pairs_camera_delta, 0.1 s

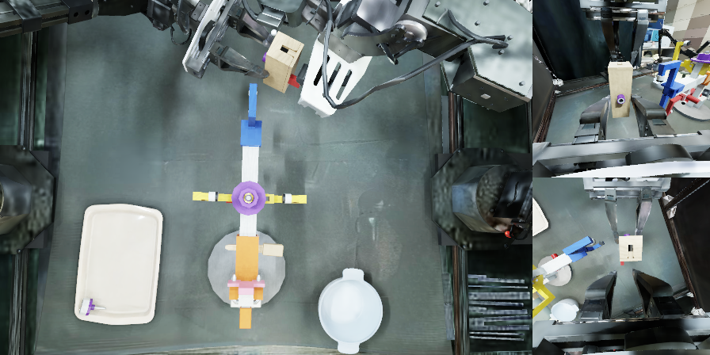R 63 -149 483, -29 -7 95, 45 -89 7, 29. L 4 -185 541, 89 46 3, -46 88 -9, 37. Camera 699, 5 -7 -100

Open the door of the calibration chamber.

R: position x=-6 y=+1 z=+17 rotation rx=-0.2 ry=+0.1 rz=-0.1 grip=-1 | L: position x=+0 y=+0 z=+0 grip=-37
